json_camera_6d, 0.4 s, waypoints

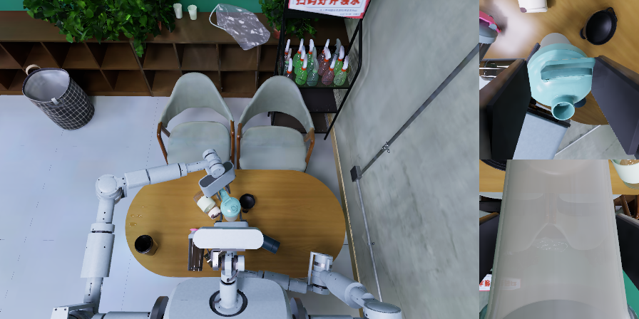R -42 253 1365, -4 -53 85, -100 3 -3, 81. L -74 157 1269, 11 56 82, 77 -57 28, 46. Camera 1526, 0 -46 -89
{"right": {"position": [-0.042, 0.253, 1.365], "rotation": [0.004, 0.849, 0.529, -0.999, 0.026, -0.034], "gripper": 0.081}, "left": {"position": [-0.074, 0.157, 1.269], "rotation": [-0.624, -0.602, 0.498, 0.773, -0.567, 0.284], "gripper": 0.046}}

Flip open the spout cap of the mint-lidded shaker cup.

{"right": {"position": [-0.044, 0.256, 1.365], "rotation": [0.008, 0.849, 0.528, -0.999, 0.028, -0.030], "gripper": 0.040}, "left": {"position": [-0.073, 0.155, 1.264], "rotation": [-0.623, -0.601, 0.500, 0.774, -0.567, 0.284], "gripper": 0.086}}
